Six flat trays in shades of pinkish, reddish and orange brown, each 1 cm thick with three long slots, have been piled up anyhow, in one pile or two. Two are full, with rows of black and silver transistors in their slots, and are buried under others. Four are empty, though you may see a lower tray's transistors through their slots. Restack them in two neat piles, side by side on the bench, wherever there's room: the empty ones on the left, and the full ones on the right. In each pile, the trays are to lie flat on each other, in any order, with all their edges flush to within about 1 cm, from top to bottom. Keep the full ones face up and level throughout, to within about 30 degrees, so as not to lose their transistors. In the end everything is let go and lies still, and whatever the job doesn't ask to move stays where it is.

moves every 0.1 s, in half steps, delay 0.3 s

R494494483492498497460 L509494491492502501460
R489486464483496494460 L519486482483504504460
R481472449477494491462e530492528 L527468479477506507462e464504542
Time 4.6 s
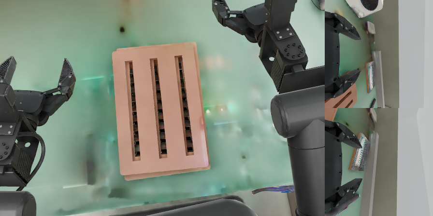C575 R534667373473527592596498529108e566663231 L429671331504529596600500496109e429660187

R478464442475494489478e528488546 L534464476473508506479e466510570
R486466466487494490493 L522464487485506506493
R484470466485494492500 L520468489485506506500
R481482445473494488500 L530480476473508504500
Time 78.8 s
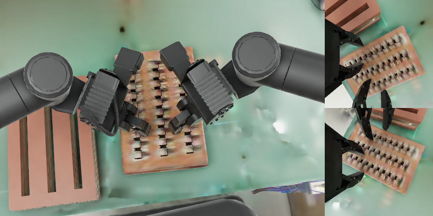C575 R509711301490599497584511553069e588626281 L472711297511599499594490467068e400622262

R466486485497498510500 L537482493499504490500
R466494481497498510500 L542492490499504490500
R469502478497498510500 L544500486499504490500
R475504478497498508500 L538502487497504490500
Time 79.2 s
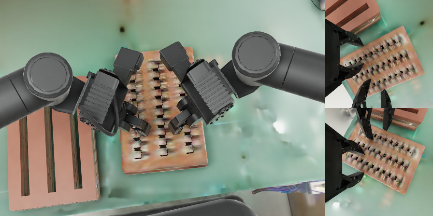C575 R509711301489599497584511553069e588627281 L472711297511599500594490467068e400623262

R478502483497498508500 L528498490497504490500
R491498493497500506500 L509496495499502492500
R506498499 L490496499499500494500
R508486499 L488484498
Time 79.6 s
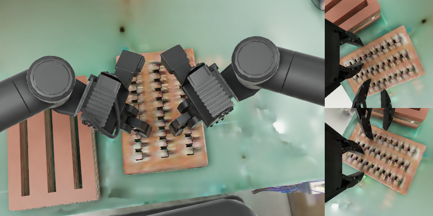C575 R509714301489599498584510553069e588627280 L472713297511599500593489466068e400623262

R508476501 L490476499
R507462505 L492460501
R509452505 L490450501
R515438508 L485436504
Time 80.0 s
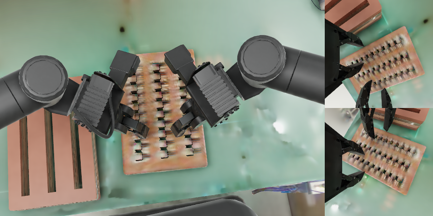C575 R510712300487599496584514553066e590626280 L471711296514599499593486466066e397622261

R517430506 L483428504
R519430509 L481428504
R517434508 L482432502
R515448510 L484446502
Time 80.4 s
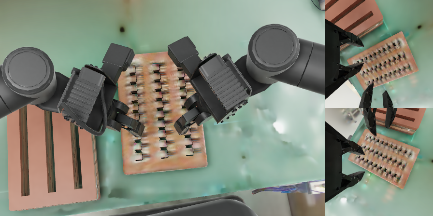C575 R512700300487599495584514552066e594621281 L468700296514599498593486466066e394617260

R513460508 L487458504
R509480505 L492478503
R503492505e503484505 L498492502
Re501486506
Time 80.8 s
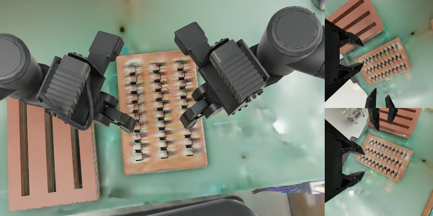C575 R515689300487599495584514553066e597616281 L466689296514599498593486466066e391612259

R504500503
hold
hold
hold
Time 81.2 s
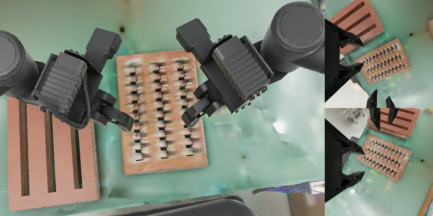C575 R515688301487599496584514553066e598614281 L465688296514599499593486466066e390611259

hold
hold
hold
hold
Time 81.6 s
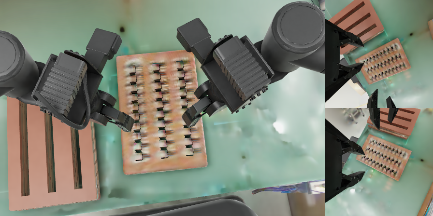C575 R516688301487599496584513553066e598614281 L465688296514599499593486466066e390611259

hold
hold
hold
hold
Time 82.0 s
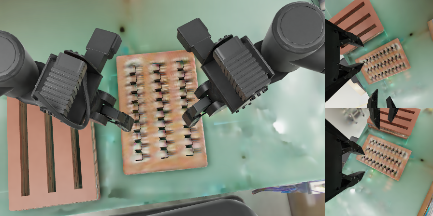C575 R516688301487599496584513553066e598614281 L465688296514599499593486466066e390611259

hold
hold
hold
hold
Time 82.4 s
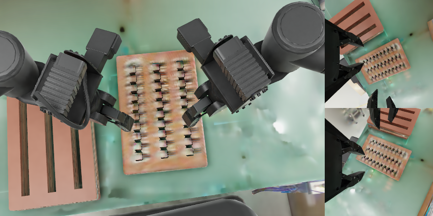C575 R516688301487599496584513553066e598614281 L465688296514599499593486466066e390611259

done
